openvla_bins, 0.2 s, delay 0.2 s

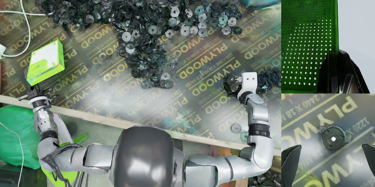R 404 -45 787, 2 -53 85, 100 -2 -4, 80. L -444 -62 741, -41 -90 16, -91 40 -10, 3. Camera 851, -5 -10 -99

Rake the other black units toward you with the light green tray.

128 128 128 128 128 128 253 133 150 125 129 129 138 0
